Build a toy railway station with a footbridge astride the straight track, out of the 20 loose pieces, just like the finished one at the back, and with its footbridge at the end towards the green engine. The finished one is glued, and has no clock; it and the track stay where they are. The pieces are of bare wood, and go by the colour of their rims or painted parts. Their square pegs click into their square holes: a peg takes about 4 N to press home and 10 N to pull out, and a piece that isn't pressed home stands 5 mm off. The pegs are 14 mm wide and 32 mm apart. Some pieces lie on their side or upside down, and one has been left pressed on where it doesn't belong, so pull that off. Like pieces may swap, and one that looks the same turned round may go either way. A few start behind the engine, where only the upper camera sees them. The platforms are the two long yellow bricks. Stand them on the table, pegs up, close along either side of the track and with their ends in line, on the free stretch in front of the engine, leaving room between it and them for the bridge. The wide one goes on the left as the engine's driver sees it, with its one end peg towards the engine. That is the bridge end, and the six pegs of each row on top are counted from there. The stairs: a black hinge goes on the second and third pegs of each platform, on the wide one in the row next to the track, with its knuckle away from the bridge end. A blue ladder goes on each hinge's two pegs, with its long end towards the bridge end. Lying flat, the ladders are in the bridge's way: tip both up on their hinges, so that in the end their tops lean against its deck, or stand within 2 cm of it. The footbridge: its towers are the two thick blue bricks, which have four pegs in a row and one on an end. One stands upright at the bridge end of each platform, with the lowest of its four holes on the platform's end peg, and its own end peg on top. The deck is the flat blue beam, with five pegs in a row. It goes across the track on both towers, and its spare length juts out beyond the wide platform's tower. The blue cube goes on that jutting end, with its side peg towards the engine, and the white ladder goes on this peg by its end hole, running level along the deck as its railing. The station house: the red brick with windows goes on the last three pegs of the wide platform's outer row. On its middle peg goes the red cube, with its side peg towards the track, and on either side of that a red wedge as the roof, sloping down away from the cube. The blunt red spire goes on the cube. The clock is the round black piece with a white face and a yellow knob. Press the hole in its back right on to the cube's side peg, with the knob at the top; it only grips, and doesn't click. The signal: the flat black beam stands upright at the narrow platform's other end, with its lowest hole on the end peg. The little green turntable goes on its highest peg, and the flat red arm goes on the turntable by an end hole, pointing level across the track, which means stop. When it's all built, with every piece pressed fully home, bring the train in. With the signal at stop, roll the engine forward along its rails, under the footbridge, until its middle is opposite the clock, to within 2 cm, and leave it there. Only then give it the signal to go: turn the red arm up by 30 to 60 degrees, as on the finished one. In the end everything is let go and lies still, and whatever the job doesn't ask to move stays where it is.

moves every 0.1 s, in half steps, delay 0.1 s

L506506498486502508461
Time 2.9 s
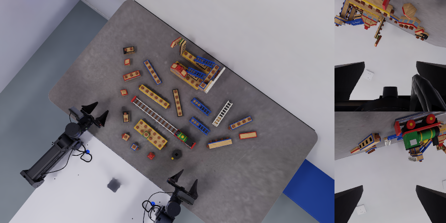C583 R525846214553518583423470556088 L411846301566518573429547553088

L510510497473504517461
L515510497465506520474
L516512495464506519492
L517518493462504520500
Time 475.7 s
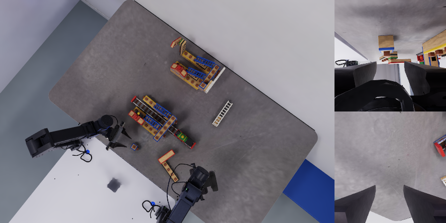C583 R540839210535593507480500598046 L446867255575553460550496587046

L504502492496504501500
L502498496
L500498497
hold
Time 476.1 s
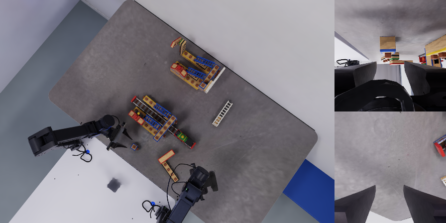C583 R540839210535593507480500598046 L447868254574553458551498586046

hold
hold
hold
hold
hold
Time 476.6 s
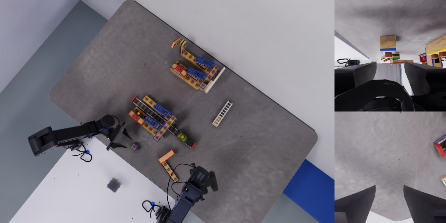C583 R540839210535593507480500598046 L447867254574552457551498586046

R483500517502498506461
R467500536504498512461
R449498552506500518475
R442498557506504523495
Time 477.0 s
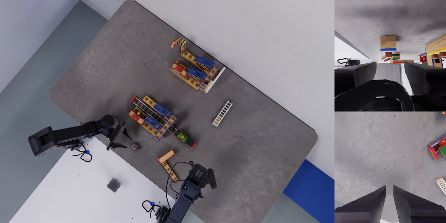C583 R536839215531595509478498598008 L447867254574552457551499586046

R443498554506504523500
R444498553504506522500
R443498554501508522500
R441500555501508522500
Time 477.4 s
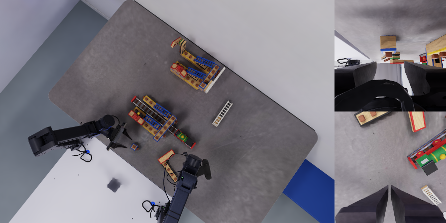C583 R527838226520597512480492598004 L447867254574552457551499586046

R457500536500506517500
R457500536499508516500
R450498544497510517500
R440500553498510521500
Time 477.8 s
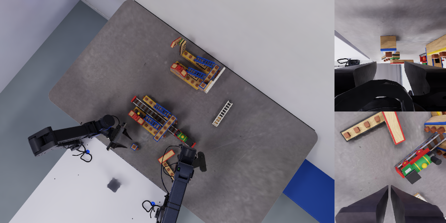C583 R519838235511599512484490598004 L447867254574552457551499586046

R457500533497510517500
R459498535496510515500
R452498542495512516500
R440500553495514521500
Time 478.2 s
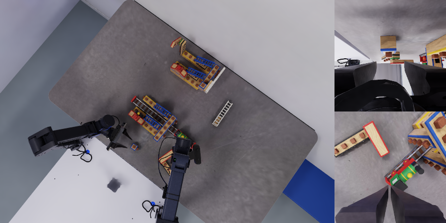C583 R511837244502599511490489599004 L447867254574552457551499586046

R457502533496512515500
R459500532495512514500
R452498540495514516500
R440500551494516519500
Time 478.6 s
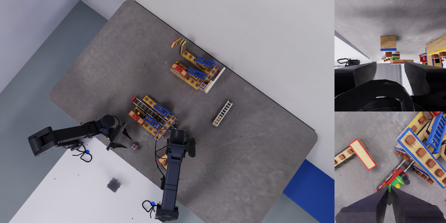C583 R503837253495599511497489599004 L447867254574552457551499586046

R460502529495512514500
R461504528494512512500
R457502536493514515500
R457506533495512514500
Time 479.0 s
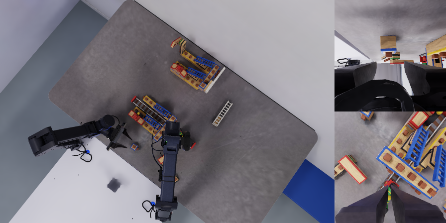C583 R495837261488599511505489599004 L447867254574552457551499586046

R470520517494510512500
R480528510496508508500
R486530508496506505500
R490526503
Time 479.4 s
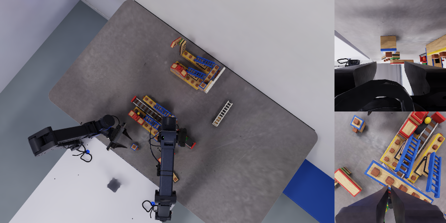C583 R491839265483598511511491599004 L447867254574552457551499586046

R493518497
R495516496
R497516492493500500500
R497524490490500500500
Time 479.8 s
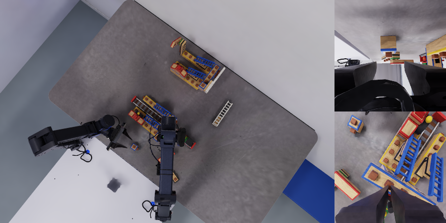C583 R490842266483598511512491599004 L447867254574552457551499586046

R501530487489500498500
R499532486487500499500
R502530486489500498500
R501526487489500498500
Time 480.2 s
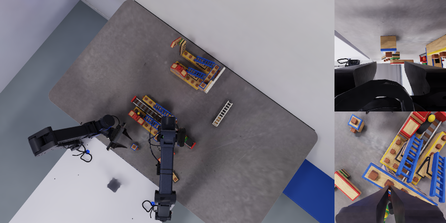C583 R490843265483598511512491599004 L447867254574552457551499586046

R501526487489500498500
R500518493492500499500
R499512496494500499500
R498510497496500501500
R496508498
R496508498
